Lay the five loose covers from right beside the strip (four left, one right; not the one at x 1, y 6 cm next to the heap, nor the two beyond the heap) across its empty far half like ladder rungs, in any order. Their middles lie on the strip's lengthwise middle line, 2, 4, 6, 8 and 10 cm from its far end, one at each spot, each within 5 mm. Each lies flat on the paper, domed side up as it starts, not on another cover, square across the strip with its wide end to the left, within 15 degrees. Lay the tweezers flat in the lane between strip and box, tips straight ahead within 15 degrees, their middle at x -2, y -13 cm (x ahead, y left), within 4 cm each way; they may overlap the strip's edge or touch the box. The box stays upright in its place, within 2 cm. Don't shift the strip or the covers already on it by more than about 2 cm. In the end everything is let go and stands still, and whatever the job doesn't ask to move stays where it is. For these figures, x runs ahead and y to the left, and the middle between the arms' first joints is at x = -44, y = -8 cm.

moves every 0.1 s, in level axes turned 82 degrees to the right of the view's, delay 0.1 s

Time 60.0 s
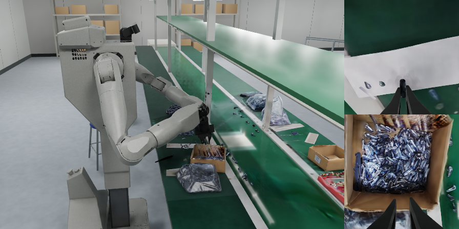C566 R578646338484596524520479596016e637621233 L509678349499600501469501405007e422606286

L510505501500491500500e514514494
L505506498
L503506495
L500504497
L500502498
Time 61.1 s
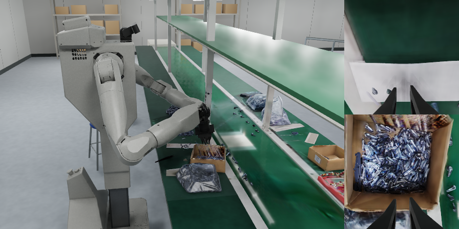C566 R578646338484596524520479596016e637621233 L512678350500600501482501402016e426610285

L497489495500505500500
L494487490500510500500
L487489486500524500509e479492496
L484493483500536500509e474489496
L483497480500542500507
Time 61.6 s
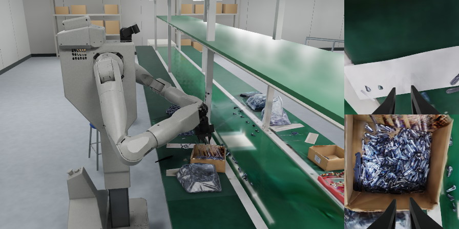C566 R578646338484596524520479596016e637621233 L511674345500600500458501409021e422607284

L484499480500543501500
L485496483501544500500
L486496485502544500500
L485498483501542500500
L484500481500541500500
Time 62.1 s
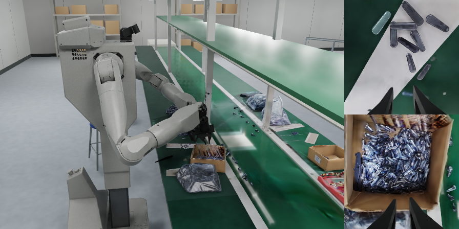C566 R578646338484596524520479596016e637621233 L504675334500600500406500466024e411601283

L486502484500528500500
L488503488501516500500
L494502495500507500500
L497500498
L500498501e500503498
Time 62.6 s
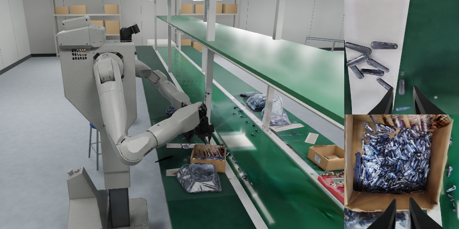C566 R578646338484596524520479596016e637621233 L499677327499600501400499502024e404597282

L501498501e500504497
hold
hold
hold
hold
hold
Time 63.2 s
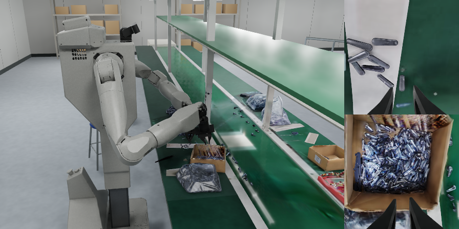C566 R578646338484596524520479596016e637621233 L499676328500600501400500502024e404597281

hold
hold
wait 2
L499504498500500496500
L499508496500500492500
L496511497500500493500
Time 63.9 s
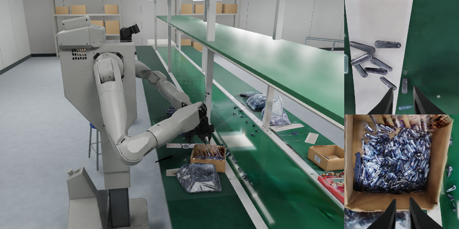C566 R578646338484596524520479596016e637621233 L501676327504600501400504503024e404598281

L491511498
L496507500
L500505500
L501503501
L501503501
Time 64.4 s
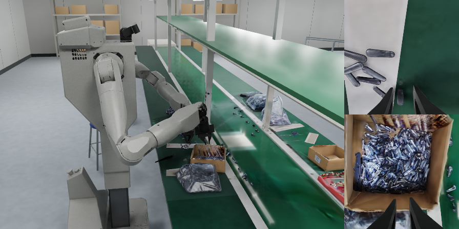C566 R578646338484596524520479596016e637621233 L499680326507600500400507503024e401599278

L500502501
L500502501
L501502501
L501501502
L500501502
L500501502
L501501501
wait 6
L500503501501500504500
L500504502501500509500
L501504501501499507500
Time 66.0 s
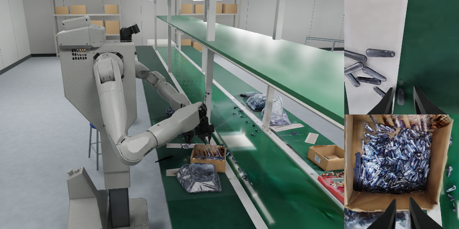C566 R578646338484596524520479596016e637621233 L499680326504600501400504504025e402599278

L501503501
L501503500500499499482
L500503500500499500482
L496503500500499502492
L493503500
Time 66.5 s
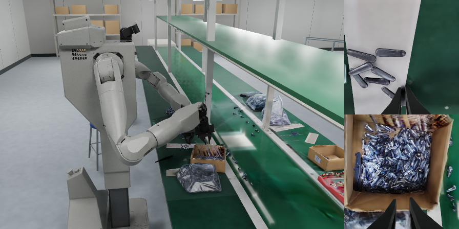C566 R578646338484596524520479596016e637621233 L502680327503600501400502504006e405600280

L494497500
L494492500
L495492500e497500497
L500494500e498502497
L505496498
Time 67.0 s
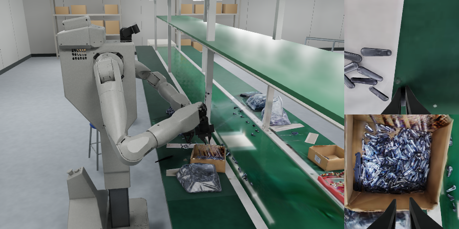C566 R578646338484596524520479596016e637621233 L498680327498600501400498503006e405599280

L505496499
L505495499
L506495499
L505496499
L503497500
L502498500
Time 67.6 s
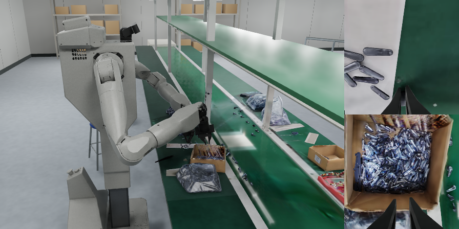C566 R578646338484596524520479596016e637621233 L498679327499600501400499502006e404600279

L502499500
hold
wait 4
L500503500
L500506500
L500505500500500500518
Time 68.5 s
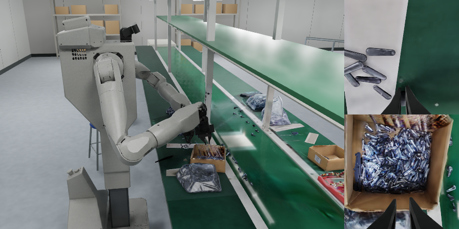C566 R578646338484596524520479596016e637621233 L499679327499600501400499503006e405600279

L499504500500500500518
L498500501500500500512
L498498502
L498498503
L499500505
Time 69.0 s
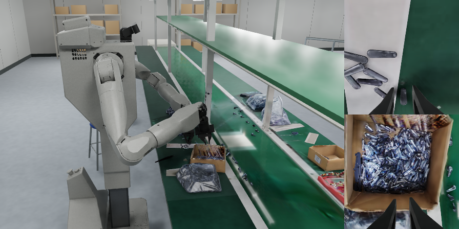C566 R578646338484596524520479596016e637621233 L499680326500600501400500503022e405600279

L499503503
L498506502
L499506501
L499507502
L499505503501499500484
